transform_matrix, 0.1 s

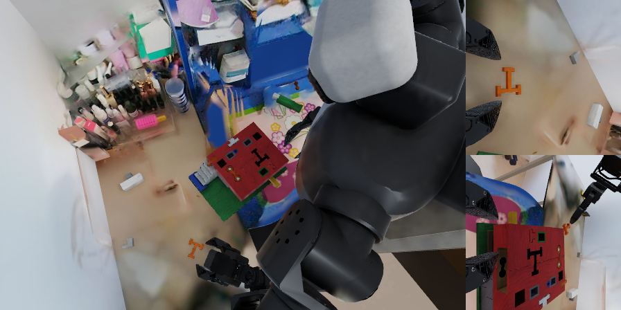R 122 -90 95, 30 81 -50, 94 -35 0, 47. L 202 329 48, 70 9 -71, 14 -99 0, 60. Camera 111 304 1000, 17 -30 -94, -86 -51 0
right matrix: 0.175 0.938 0.298 0.122 0.467 -0.346 0.814 -0.090 0.867 -0.003 -0.499 0.095; gripper: 0.047
left matrix: 0.700 0.135 0.701 0.202 0.097 -0.991 0.094 0.329 0.708 0.002 -0.706 0.048; gripper: 0.060

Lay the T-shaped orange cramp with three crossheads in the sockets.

right matrix: 0.175 0.939 0.298 0.121 0.468 -0.345 0.814 -0.090 0.867 -0.003 -0.499 0.095; gripper: 0.048
left matrix: 0.699 0.134 0.703 0.217 0.095 -0.991 0.095 0.331 0.709 0.001 -0.705 0.033; gripper: 0.061
